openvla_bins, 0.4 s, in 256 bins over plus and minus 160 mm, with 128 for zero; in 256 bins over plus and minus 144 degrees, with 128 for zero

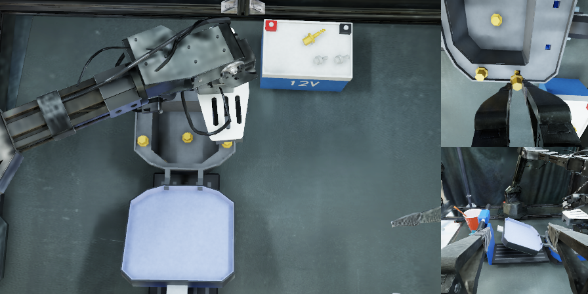R 192 120 562, -100 -3 -3, 3 -98 18, 69. L 12 -62 786, 0 19 98, -8 -98 19, 11. Camera 883, -1 -19 -98

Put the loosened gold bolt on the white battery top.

128 128 128 128 128 128 252 129 129 126 128 128 128 0
